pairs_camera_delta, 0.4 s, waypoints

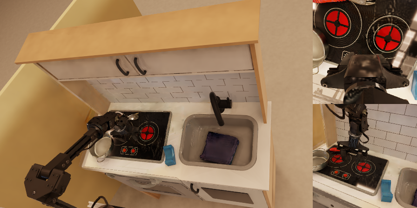R -92 116 963, 25 46 85, 97 -17 -19, 35. Camera 914, -38 -46 -80

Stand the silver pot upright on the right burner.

position x=-79 y=+7 z=+34 rotation rx=-4.4 ry=-5.7 rz=-4.5 grip=+1
